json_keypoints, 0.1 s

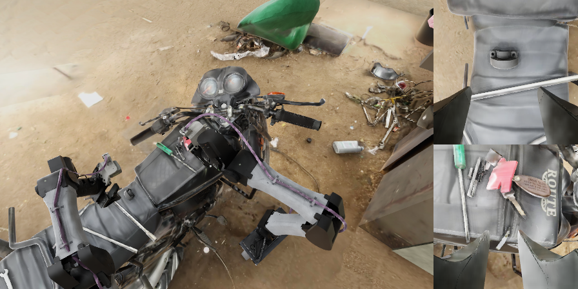R 344 -208 237, 84 -2 -54, 12 -97 21, 30. L 460 118 129, 2 -63 -77, -100 -3 0, 70. Camera -5 4 960, 40 -32 -86, -62 -78 0
{"right": {"points": [242.5, -205.5, 301.2, 340.7, -183.2, 231.2, 346.6, -231.9, 241.9]}, "left": {"points": [457.3, 194.4, 221.9, 414.4, 117.1, 129.0, 504.7, 119.7, 129.1]}}

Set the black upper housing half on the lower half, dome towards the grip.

{"right": {"points": [246.1, -207.9, 297.4, 344.6, -192.0, 226.2, 348.8, -240.5, 238.9]}, "left": {"points": [466.9, 180.4, 202.3, 417.7, 104.1, 111.8, 507.7, 100.2, 111.0]}}
